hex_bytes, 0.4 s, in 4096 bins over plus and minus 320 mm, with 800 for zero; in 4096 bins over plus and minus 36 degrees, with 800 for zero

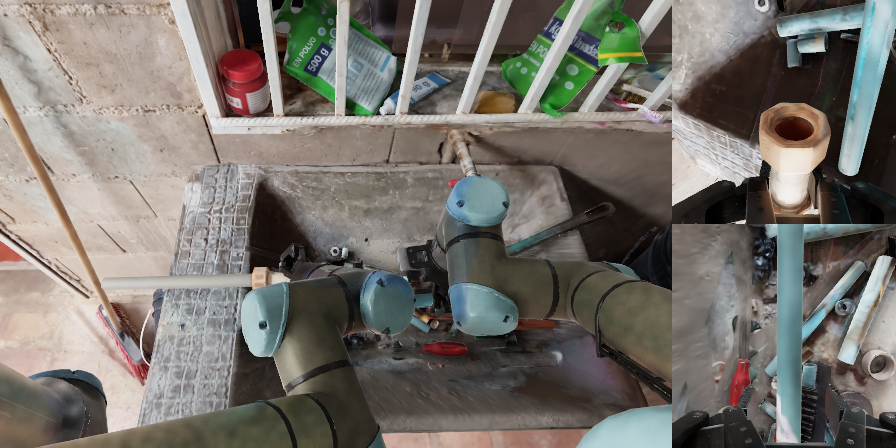R 198 741 306, 1 100 0, -9 0 100, 60. L -92 689 310, -51 74 43, 3 51 -86, 32. Camera 892, 1 85 53, 100 -2 0

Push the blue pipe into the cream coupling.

80080083C80080080066C800800800800800800FF6
